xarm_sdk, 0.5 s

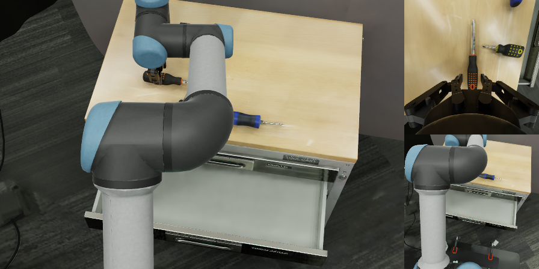R 734 264 41, 0 0 -100, -100 -2 0, 48. Camera -178 -24 1294, 51 10 -86, 19 -98 0
arm.set_servo_cartesian([734.3, 263.6, 40.7, -179.9, -0.2, -89.1])
arm.set_gripper_position(481)

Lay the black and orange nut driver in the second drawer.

arm.set_servo_cartesian([733.4, 262.5, 21.7, -180.2, -0.2, -89.1])
arm.set_gripper_position(482)
